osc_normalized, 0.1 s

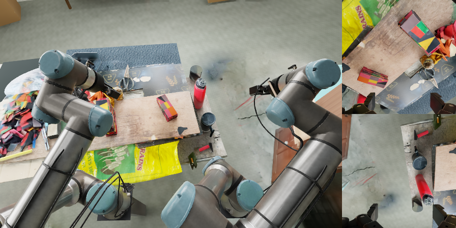R 371 -366 424, 46 0 -89, 1 100 1, 88. L 404 276 421, 42 -15 -90, 57 81 13, 87. Camera -83 24 1046, 50 -1 -86, -2 -100 0

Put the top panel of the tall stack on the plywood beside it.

[0.000, 0.000, 0.000, 0.000, 0.000, 0.000, -1.00, 0.046, -0.139, -0.040, 0.066, 0.013, -0.238, -0.99]
